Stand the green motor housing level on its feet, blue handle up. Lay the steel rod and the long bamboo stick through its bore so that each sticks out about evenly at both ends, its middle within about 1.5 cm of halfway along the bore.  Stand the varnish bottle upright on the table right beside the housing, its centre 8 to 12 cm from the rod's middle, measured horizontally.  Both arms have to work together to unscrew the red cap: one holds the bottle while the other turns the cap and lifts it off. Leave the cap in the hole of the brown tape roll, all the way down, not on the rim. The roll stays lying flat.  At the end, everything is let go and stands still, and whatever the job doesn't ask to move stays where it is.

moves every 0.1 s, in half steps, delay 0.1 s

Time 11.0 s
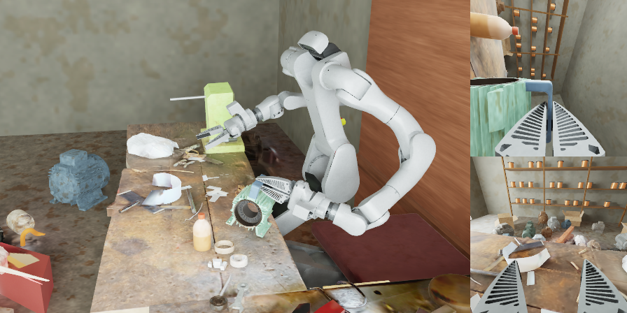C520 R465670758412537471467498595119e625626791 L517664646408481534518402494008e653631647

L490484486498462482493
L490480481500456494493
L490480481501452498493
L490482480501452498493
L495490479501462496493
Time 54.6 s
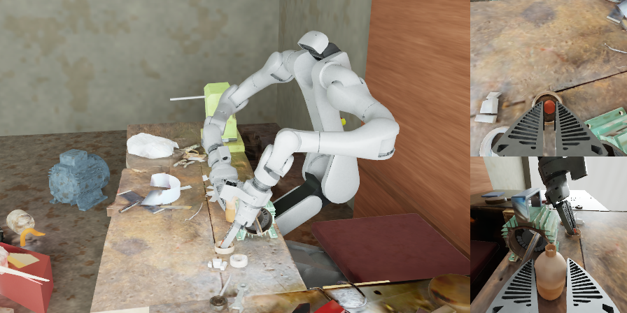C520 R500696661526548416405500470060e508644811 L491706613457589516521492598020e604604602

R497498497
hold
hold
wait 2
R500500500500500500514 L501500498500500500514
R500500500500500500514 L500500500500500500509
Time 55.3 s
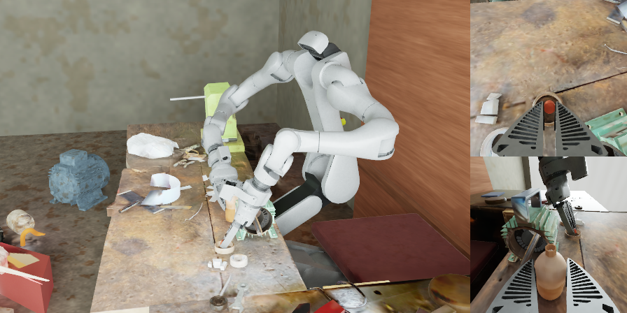C520 R499696660526547416405499470061e508644811 L491706613457589516521492598022e604604602

R500500500500500500513
hold
hold
hold
hold
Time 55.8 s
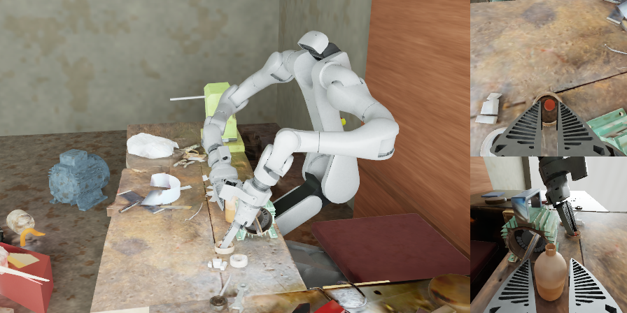C520 R499696660526547416405499470072e508644812 L491706613457589516520492598028e604604602

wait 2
R498498506 L503492499
R495494513 L504486499
R490486528 L510474501
R489480538 L516466503
R486478546 L529454497
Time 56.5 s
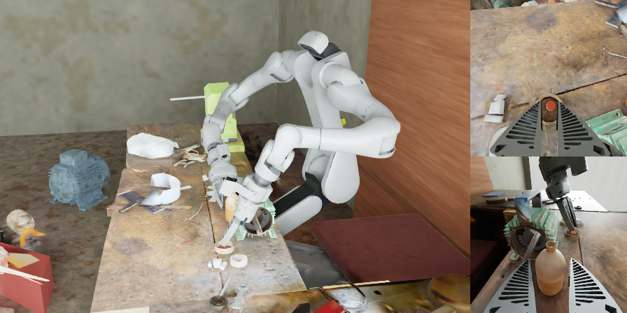C520 R498694665526548416405499470072e508641815 L491699611456588515520493598028e607602602

R485476548 L540448495
R482466557 L554452496
R481458565 L560452491
R480454569 L542482500
R477452570 L523508508
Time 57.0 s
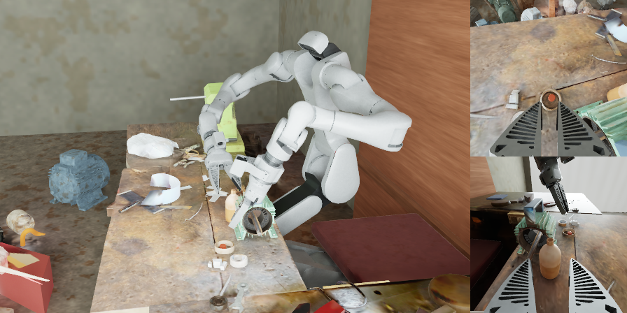C520 R494684679526547416405499470072e510633825 L499685608456588516520493598028e614598604

R485472543e515474531 L507508505
R494492517e511496510 L503504503e504490501
R509506505 L503502503
R506504502
hold
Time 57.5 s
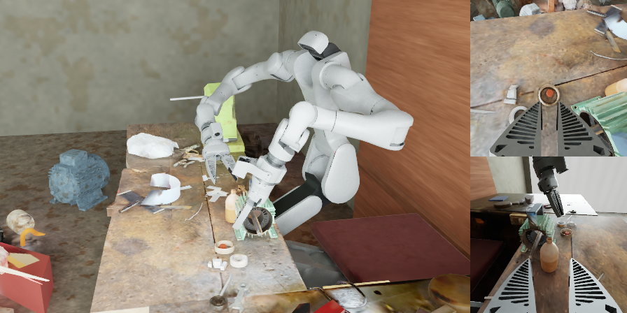C520 R492681684526547416404499470072e512628830 L501686609457589516521492598028e615598604

hold
hold
hold
hold
hold
hold
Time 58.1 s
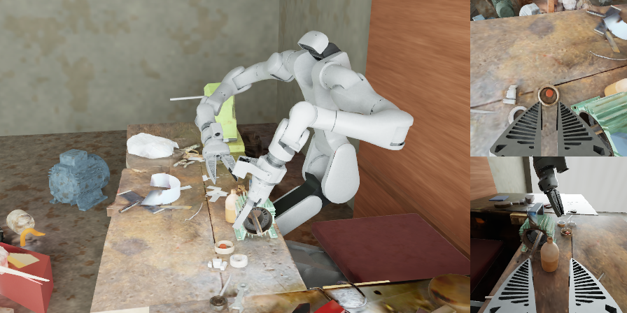C520 R492681684526547416405499470072e512628830 L501686609457589516521492598028e615598604

hold
hold
hold
hold
hold
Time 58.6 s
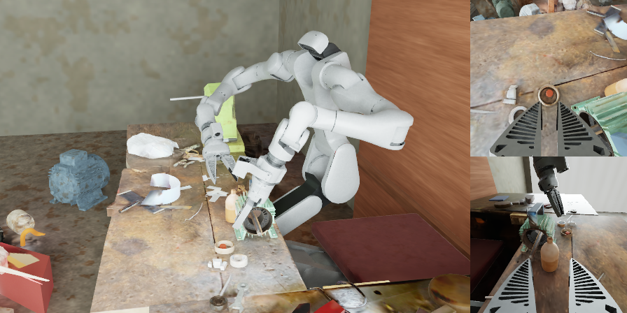C520 R492681684526547416405499470072e512628830 L500686609457589516521492598028e615598604

hold
hold
hold
hold
hold
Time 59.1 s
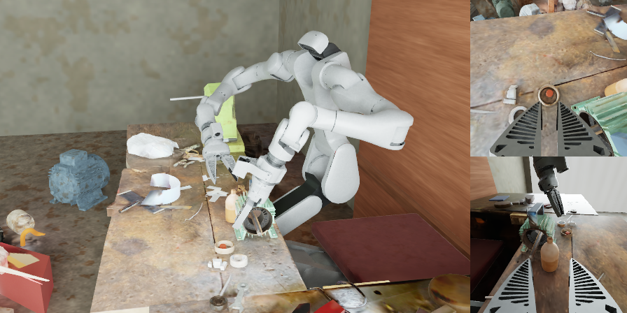C520 R492681684526547416405499470072e512628830 L500686609457589516521492598028e615598604

done
